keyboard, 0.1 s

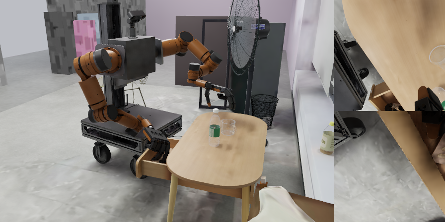R -52 884 1580, -19 98 -7, 13 10 99, 38, tips -91 -74 148, -115 -135 142, -68 -126 146, -37 -90 44, -19 -109 35. L 338 647 1874, -29 86 -42, 96 25 -14, 120, tips -93 56 162, -156 185 142, -132 207 138, -37 90 43, -18 109 35. Base. Camera 805, 0 34 94, 100 0 0

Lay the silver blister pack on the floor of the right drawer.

R> x2 L> x1
